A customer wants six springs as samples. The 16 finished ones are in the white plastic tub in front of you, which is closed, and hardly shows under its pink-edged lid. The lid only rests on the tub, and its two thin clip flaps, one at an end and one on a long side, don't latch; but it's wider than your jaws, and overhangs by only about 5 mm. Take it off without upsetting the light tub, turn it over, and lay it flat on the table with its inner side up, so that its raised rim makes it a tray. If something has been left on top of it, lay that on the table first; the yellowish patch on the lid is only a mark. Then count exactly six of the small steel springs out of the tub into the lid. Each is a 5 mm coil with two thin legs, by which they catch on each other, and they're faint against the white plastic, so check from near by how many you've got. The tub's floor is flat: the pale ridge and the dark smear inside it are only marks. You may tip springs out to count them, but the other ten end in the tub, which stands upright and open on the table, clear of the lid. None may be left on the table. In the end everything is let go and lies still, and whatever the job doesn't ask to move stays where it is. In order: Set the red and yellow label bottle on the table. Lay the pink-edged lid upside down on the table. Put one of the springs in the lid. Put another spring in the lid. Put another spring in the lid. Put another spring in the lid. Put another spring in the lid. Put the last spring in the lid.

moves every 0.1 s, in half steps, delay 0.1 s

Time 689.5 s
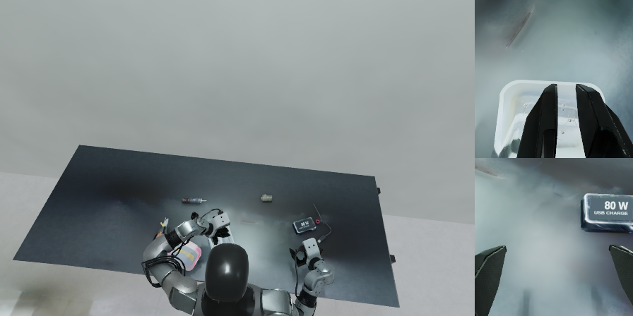C556 R568781331471562573594504535082e556767263 L496781341563577508531485406015e433740312

L476528478494506545500e527458530
L468524483496506545500e527460526
L465516489500506542500e524460522
L463512491500504538500e522464516
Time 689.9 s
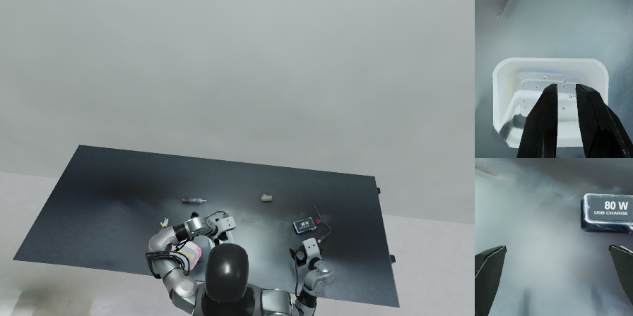C556 R568781331471562573594504535082e556767263 L492785339541591505529492405015e437733317

L464506497503502534500e517468512
L468504497503502528500e515474509
L474500500502502522500e511478507
L484498500501502514500e509484505
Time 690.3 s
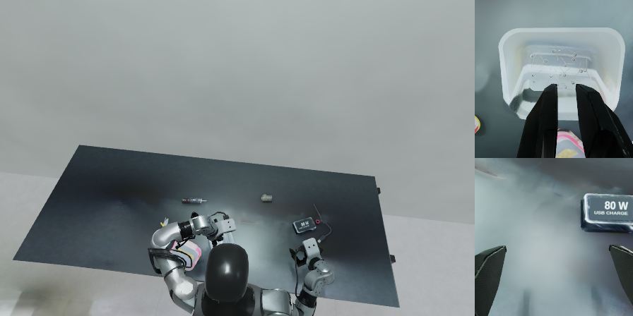C556 R568781331471562573594504535082e556767263 L486785338525597507529499404015e440729319

L492498501501502508500e506492503
hold
L500496502
L502496502
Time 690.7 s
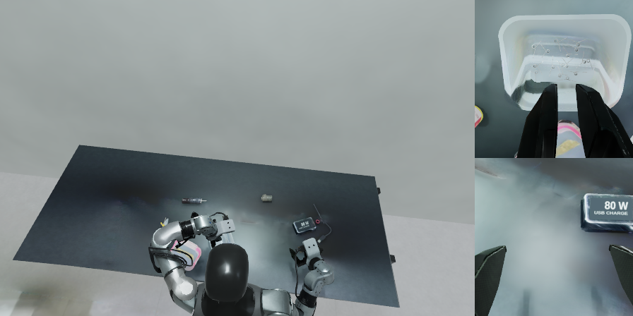C556 R568781331471562573594504535082e556767263 L485786338522597506528500404015e441728319

L502496502
L502496504
hold
hold
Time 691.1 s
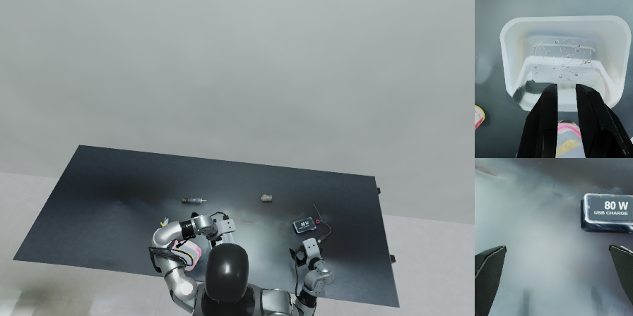C556 R568781331471562573594504535082e556767263 L486785339522597507528500404015e441728319

hold
hold
L509510515
L517518529
L518522539
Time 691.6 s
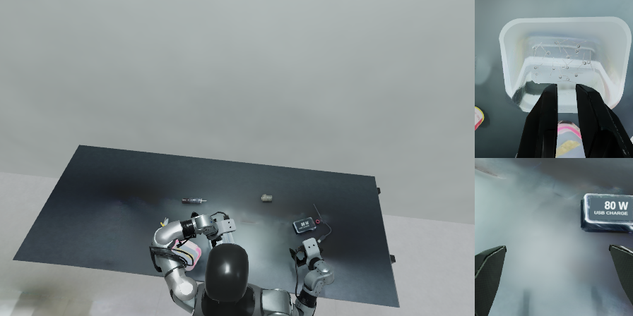C556 R568781331471562573594504535082e556767263 L487787340522597505527499404015e443728320

L512518537
L507512528
L501514516
L499516510
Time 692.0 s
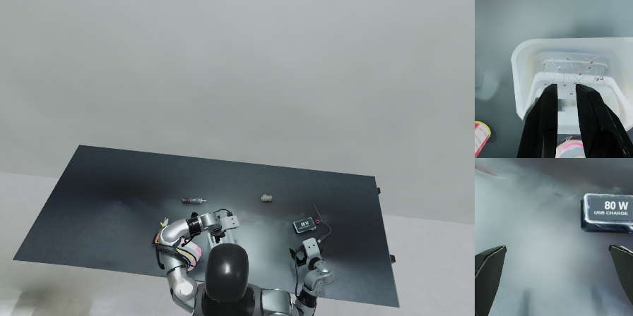C556 R568781331471562573594504535082e556767263 L489790344522597506528500404015e446730322

L502518504
L500518504
L500518504
L498518504
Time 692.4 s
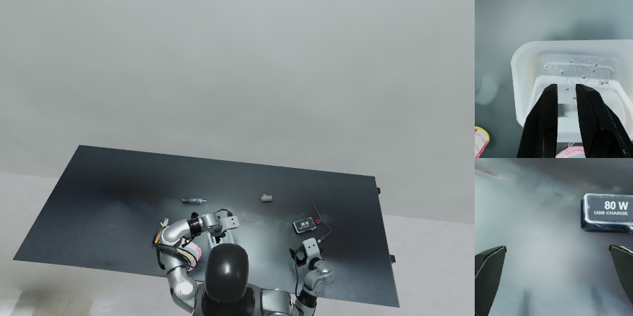C556 R568781331471562573594504535082e556767263 L489792344522597506528500404015e447731322

L500516502
L500508502
L500504502
L498502504
